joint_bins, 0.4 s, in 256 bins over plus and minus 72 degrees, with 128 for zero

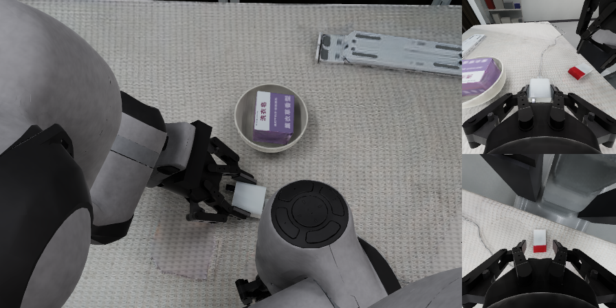R joints 21 -9 15 -175 11 163 142, 234 -95 61, -4 -1 -100, -33 95 0, 60. L joints -28 27 8 -137 -88 126 114, 382 -38 28, -15 -77 -62, -98 19 0, 46. Camera 108 -22 859, 38 0 -92, 1 -100 0

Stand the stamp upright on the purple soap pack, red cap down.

124 142 129 129 119 141 134 181 130 122 130 125 134 126 124 210
